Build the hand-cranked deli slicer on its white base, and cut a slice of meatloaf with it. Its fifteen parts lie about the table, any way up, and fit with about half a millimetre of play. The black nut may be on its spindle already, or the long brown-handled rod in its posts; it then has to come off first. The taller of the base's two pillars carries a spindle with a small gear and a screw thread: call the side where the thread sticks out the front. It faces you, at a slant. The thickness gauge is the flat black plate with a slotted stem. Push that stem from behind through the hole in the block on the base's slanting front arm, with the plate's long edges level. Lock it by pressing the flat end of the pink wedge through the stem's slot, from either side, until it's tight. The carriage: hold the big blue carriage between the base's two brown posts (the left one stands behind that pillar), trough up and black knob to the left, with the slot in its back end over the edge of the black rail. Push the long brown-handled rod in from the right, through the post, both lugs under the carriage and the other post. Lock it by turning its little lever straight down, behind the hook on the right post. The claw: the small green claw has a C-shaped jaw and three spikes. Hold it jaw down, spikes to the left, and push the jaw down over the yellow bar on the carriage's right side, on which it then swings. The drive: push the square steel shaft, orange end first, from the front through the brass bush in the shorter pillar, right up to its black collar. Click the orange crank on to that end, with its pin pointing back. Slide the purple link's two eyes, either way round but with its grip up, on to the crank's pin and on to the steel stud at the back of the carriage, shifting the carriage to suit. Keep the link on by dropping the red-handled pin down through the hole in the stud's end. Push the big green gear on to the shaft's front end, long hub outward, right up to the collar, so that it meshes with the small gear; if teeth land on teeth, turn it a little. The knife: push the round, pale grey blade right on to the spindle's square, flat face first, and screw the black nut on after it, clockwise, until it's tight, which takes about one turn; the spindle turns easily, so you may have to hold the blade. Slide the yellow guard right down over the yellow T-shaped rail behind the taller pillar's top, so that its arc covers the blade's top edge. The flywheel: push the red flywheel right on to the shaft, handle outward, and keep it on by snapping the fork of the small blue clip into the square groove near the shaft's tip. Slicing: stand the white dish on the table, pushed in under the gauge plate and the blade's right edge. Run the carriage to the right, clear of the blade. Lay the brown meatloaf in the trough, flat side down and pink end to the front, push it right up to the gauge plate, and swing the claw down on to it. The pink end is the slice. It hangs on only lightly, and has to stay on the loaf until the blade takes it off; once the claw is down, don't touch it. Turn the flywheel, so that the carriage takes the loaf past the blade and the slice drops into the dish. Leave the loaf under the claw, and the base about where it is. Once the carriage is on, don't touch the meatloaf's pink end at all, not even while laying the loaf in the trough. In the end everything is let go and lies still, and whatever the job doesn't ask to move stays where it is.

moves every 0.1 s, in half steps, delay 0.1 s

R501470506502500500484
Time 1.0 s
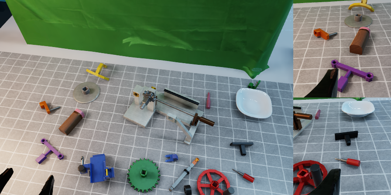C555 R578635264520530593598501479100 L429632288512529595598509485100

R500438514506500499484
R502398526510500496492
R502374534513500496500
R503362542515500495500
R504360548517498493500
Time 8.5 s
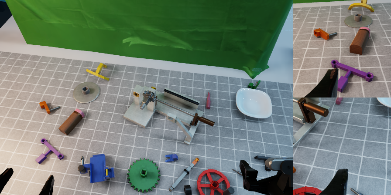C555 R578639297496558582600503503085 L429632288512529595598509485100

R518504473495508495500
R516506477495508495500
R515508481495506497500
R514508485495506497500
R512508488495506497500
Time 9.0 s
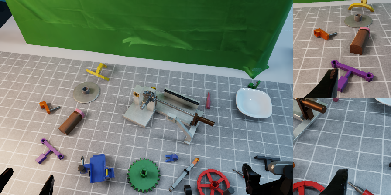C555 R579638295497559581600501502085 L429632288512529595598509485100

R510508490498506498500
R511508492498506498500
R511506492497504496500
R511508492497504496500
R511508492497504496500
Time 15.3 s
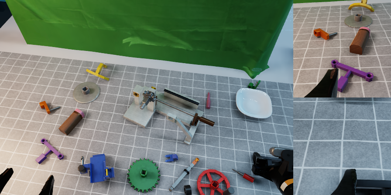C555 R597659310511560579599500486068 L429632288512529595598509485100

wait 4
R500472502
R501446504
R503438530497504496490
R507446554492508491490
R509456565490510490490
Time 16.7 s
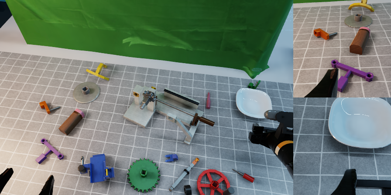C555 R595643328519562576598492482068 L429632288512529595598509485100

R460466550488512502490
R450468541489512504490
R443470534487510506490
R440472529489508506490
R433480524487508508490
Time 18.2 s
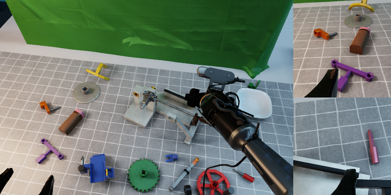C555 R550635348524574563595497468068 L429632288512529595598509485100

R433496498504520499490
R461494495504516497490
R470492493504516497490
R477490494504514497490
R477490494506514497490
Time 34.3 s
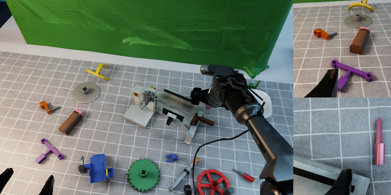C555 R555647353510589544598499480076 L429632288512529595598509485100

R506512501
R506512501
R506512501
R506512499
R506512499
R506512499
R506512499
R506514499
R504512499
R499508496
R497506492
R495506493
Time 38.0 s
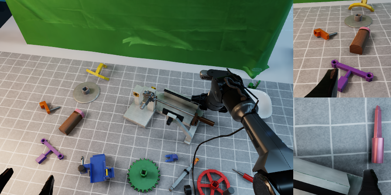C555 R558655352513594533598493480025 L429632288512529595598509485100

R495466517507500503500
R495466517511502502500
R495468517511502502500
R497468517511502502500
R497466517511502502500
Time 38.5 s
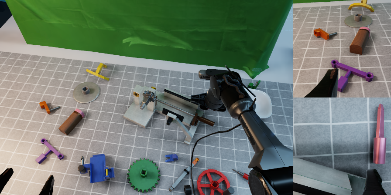C555 R558655352513594531598493481024 L429632288512529595598509485100

R497466517513502502500
R497466517513502504500
R497466517513502504500
R497466519513502502500
R497466519513502502500
R497466519513502504500
R497466519513502504500
R497466519513502502500
R497466519513502502500
R497466519513502504500
R497466519513502504500
R497466519513502502500
R495466517513502502500
R495466519513502504500
R497466519513502504500
R497466519513502502500
R497466519513502502500
R497466519513502504500
R497466519513502504500
R497466519513502502500
R495466517513502502500
R499484527513502504500
R505518542513502504500
R506534548513502504500
R503518542513502504500
R502488534515502504500
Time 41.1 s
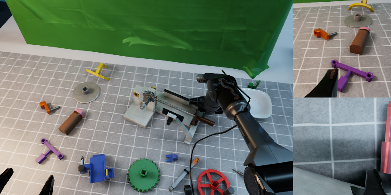C555 R558661355513594531598493481024 L429632288512529595598509485100

R503482528513502502500
R502484524511502502500
R502484524511502502500
R502484522511502502500
R499484520511502502500
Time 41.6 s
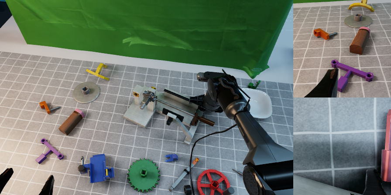C555 R558661356513594532598493481024 L429632288512529595598509485100

R499484518511502502500
R499484518511502502500
R499484520511502502500
R499484520511502502500
R499484518511502502500
R499484518511502502500
R499484520511502502500
R499484520511502502500
R499484520511502502500
R499484518511502502500
R501484518511502502500
R499484518511502502500
R499484516509502503500
R498484514509502503500
R498484514509502503500
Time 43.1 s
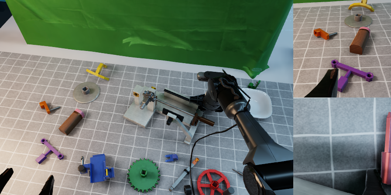C555 R558661356513594533598493481024 L429632288512529595598509485100

R498484514509502503500
R498484514509502503500
R498484514509502503500
R498486513507502503500
R499488508
R499488506
R499488506
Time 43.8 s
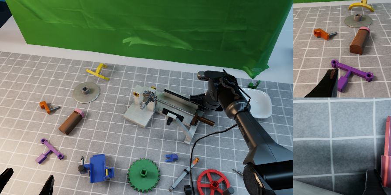C555 R558661357513593534598494481024 L429632288512529595598509485100

R499488508
R500488510507502503500
R502488512507502505500
R502488510505500505500
R501490504
R502490502
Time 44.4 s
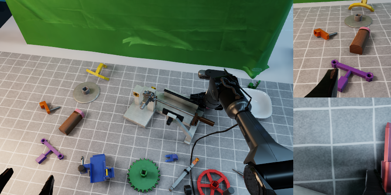C555 R558660359511593536598496480024 L429632288512529595598509485100

R502490502
R502490502
R502490502
R502490502
R502490502
R502490502
R502492502
R502490502
R502492502
R502492502
R502492502
R502492502
R502492502
R500492500
R500492500
R500492500
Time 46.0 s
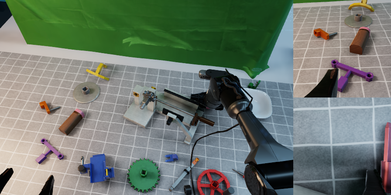C555 R558660359510593536598497480024 L429632288512529595598509485100

R500494500
R500494500
R500496500
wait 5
R500498500500500500477
R500500500500500500477
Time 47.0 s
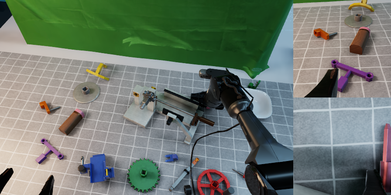C555 R558660359510593537598497480013 L429632288512529595598509485100

R500500500500500500488
R500500500500502500488
R500500500500500500488
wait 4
R498472498
R497444496500498498490
R485412484508482486490
R471390473514466473490
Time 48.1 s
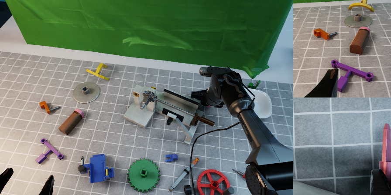C555 R558653359510592538598496481013 L429632288512529595598509485100

R460386458520454464490
R449394452521446458490
R450402444523444457490
R453406441525442455490
R456410433527442455490
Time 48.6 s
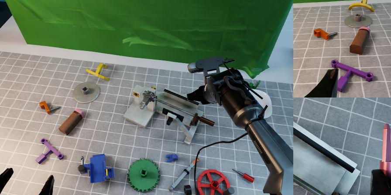C555 R550630348516582555595472514013 L429632288512529595598509485100

R455414429527440457490
R454420421527438457490
R455426415529436454490
R457466414524438453490
R457504416520438452490
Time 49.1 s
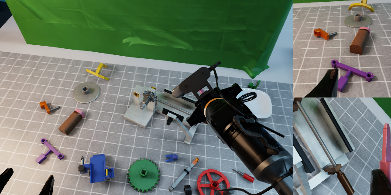C555 R542613331509566575570442542013 L429632288512529595598509485100

R465560437509450460490
R470596455500462465490
R474606466494474477490
R478602469493480483490
R475578482492486489490
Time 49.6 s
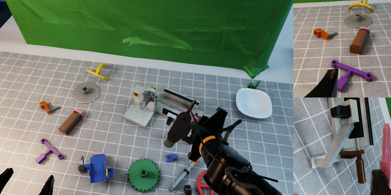C555 R538626321503563578543429556013 L429632288512529595598509485100

R472558491495490493490
R477534498495494495490
R486522498
R491516497
R494514499
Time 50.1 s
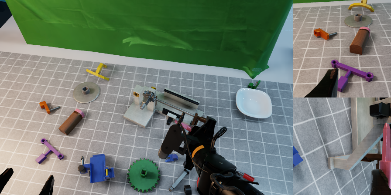C555 R535634319502565576537429560013 L429632288512529595598509485100

R496512499
R496512499
R496512499
R496512499
R496512499
R496512499
R496512499
R496510499
R496506499
R498504498
R498504500
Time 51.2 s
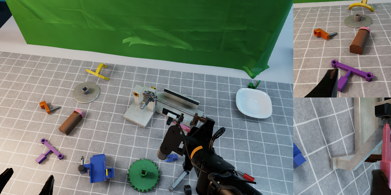C555 R534635319502566575536429561013 L429632288512529595598509485100

hold
hold
hold
hold
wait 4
R494498503
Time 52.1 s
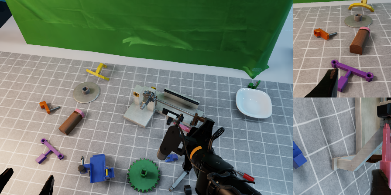C555 R534635319502566575536429561013 L429632288512529595598509485100

R491498506498504500490
R491496506
R491494508
R493496507
R493498507
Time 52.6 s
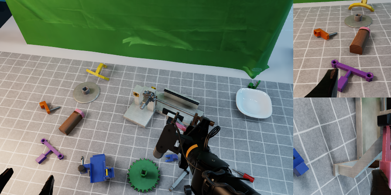C555 R531635320501566575537430561013 L429632288512529595598509485100

R493498507
R491498508
R493498507
R491498508
R491498508
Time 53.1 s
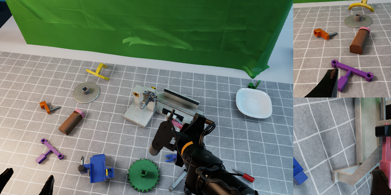C555 R529635322502566575538430561013 L429632288512529595598509485100

R493498505
R493498505
R489498508
R491498506
R491498506
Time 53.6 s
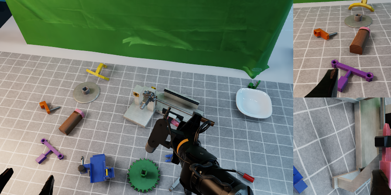C555 R526635324502566575538430560013 L429632288512529595598509485100

R489498506
R491498506
R493498505
R493500505
R500500500
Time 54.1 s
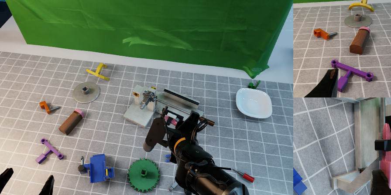C555 R526635324504566575537429561013 L429632288512529595598509485100

R500500500500500500490
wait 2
R498500502
R494502503498500502490
R479496506501494506490
R461488509506488511490
R443484510507482515490
R427478511509476519490
R429478510509476519490
R431478510509478517490
R433478510509478517490
R433478510509478517490
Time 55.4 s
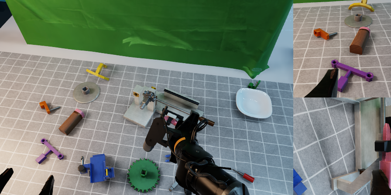C555 R526635324504566575537429561013 L429632288512529595598509485100

R446484507506484513490
R458488505506488511490
R467490506504490510490
R472492505503492508490
R478494504503494506490
R482496503501496504490
R488498502501498504490
R494498503500500502490
R498502502498502500490
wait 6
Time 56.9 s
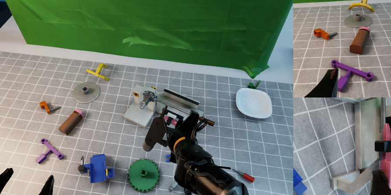C555 R526635324504567575537430561013 L429632288512529595598509485100

hold
R498500502500500502520 L501468508502500500460
R500500502500500500520 L502436514504500499460
R500500500500500500515 L506396525508500499460
L508370537512500498466
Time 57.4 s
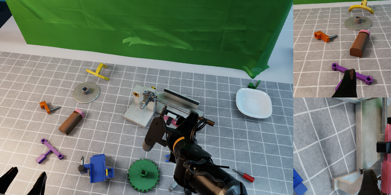C555 R526636324505567574536430561032 L429625289512529595598509485055

R500476476501502504500 L500362547512496498479
R500476476 L498404535510494500492
R502480479 L496450521506496499500
R510492488 L497486509
R513498492 L499494504
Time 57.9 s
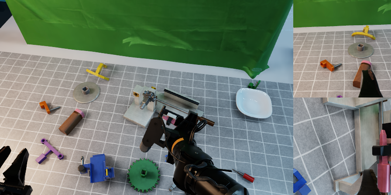C555 R524633322502566575538430561032 L429608294510524596599509487034

R513498492 L501494504
R513498492 L501494504
R513498492 L501494504
R513498492 L501494504
R511498492 L501494504
R507500495 L501494504
L501494504
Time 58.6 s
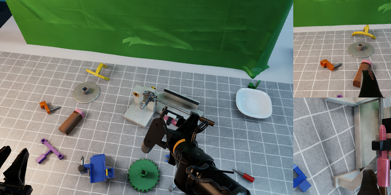C555 R525632321503567575538430561032 L429608294510525596599509487034

L501492504
L501492504
L501492504
L501492504
L501492504
L501492504
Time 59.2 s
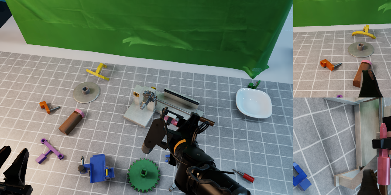C555 R525633321503567574538430561032 L429608295510525596599509487034

L501492504
L500494502
L500496502
hold
hold
hold
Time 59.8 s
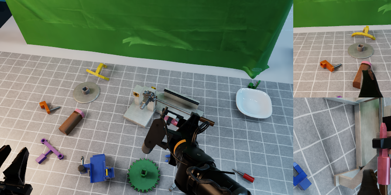C555 R525633321503567574538430561032 L429608295510524596599509487034

hold
L511512504494506501500
L536548510475520506500
L573596510449538513500
L603636496430554520500
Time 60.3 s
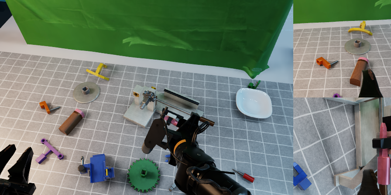C555 R525633321503567574538430561032 L434614297517535592597510478034

L611656473422560528500
L595644453430556530500
L565604454450542525500
L531556470472522515500
L511522484489510508500
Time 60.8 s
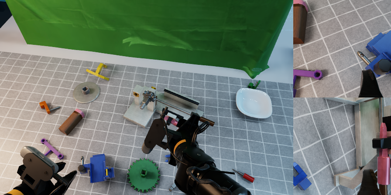C555 R525633321503567574538430561032 L451638291535572560582507444034

L503508491495504505500
L499506494
L497506494
L499506492
L499506492
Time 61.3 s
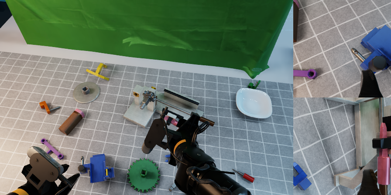C555 R525633321503567574538430561032 L452638291535573559582507443034

L497506492
L497504494
L497504494
L497506494
L497506494
L497506494
L497506494
L497506494
L497506494
L497506494
L497506494
L497504494
L497504494
L497504494
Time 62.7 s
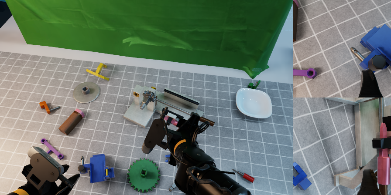C555 R525633321503567574538430561032 L452639291535573559581507442034

L497504496
L497504496
L497502496
L497504496
L497504496
L497504496
L497502496
L499502496
L499504496
L497504496
L497504496
L497504496
L497504496
L497504496
L499504496
L499504496
L497504496
L497504496
L497504496
L499504496
L499502496
L497504496
L497504496
L497504496
L497504496
L499504496
L499504496
L497504496
L497504496
L497504496
L499504496
L499504496
L497504496
L497504496
L497504496
L499504496
L499504496
L497502496
R502494479495504507500 L497502496
R505488461492508514500 L497504496
R507502446482524536500 L499504496
R504520440471536554500 L499504496
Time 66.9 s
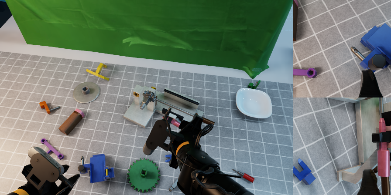C555 R526631317502569572545435561032 L452639291535573558581508442034

R500528443467544569500 L497504496
R495528448467550577500 L497502496
R489516457473552578500 L497502496
R482504465475554579500 L499504496
R479492475479556579500 L499504496
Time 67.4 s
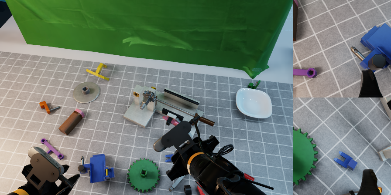C555 R527636305490582557582475551032 L452639291535573558581508442034

R480484481482558580500 L497502496
R481478493483560580500 L497502496
R482474503483560578500 L497504496
R487472519485562578500 L499502496
R491470528487564575500 L499504496
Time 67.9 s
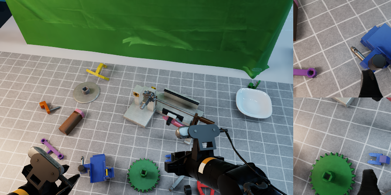C555 R523633301467579553594533509032 L452639291535573558581508442034

R502472544488566571500 L499504496
R510472555490568569500 L497502496
R524480565489574567500 L497504496
R537490571489576563500 L497504496
R553504570486578557500 L499502496
